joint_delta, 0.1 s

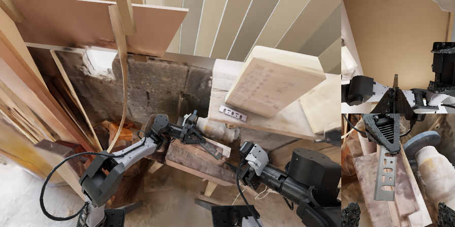R joints 0 51 77 -72 -27 -39, 205 -228 319, 61 46 -64, 70 -69 17, 67. L joints -40 124 83 52 71 -94, 289 -147 244, -38 -92 7, -7 10 99, 4. Camera 110 -3 785, 50 -2 -87, -2 -100 1

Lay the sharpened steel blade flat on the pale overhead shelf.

R506488505509472493501 L503471493532475482496
